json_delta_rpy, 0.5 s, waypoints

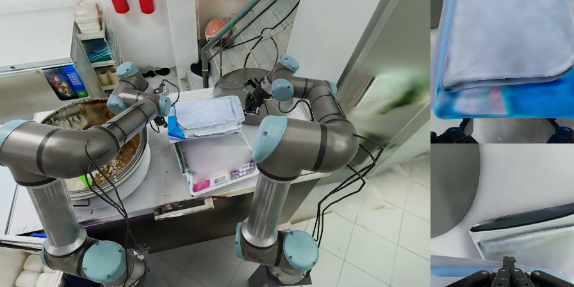R 609 -200 175, -3 49 -87, -100 -6 0, 0. L 614 156 146, -2 -36 -93, -100 -7 5, 88. Camera -171 -18 1081, 56 -4 -82, -6 -100 1

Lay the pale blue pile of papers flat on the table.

{"right": {"position": {"x": 35.7, "y": 19.2, "z": 1.6}, "rotation": {"roll": 0.3, "pitch": 0.3, "yaw": -0.7}, "grip": 0.00}, "left": {"position": {"x": 36.1, "y": 9.8, "z": 3.0}, "rotation": {"roll": -0.1, "pitch": 0.4, "yaw": -0.1}}}
